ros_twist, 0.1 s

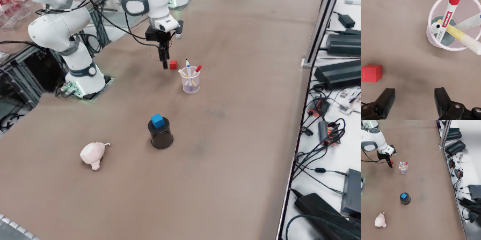R 367 178 105, 0 -3 -100, 38 -93 3, 61. Camera 902 -625 751, -36 57 -74, 90 43 -11

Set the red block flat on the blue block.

twist: {linear: {x: -0.028, y: 0.070, z: -0.021}, angular: {x: -0.03, y: -0.01, z: -0.08}}
gripper: {position: 0.060}
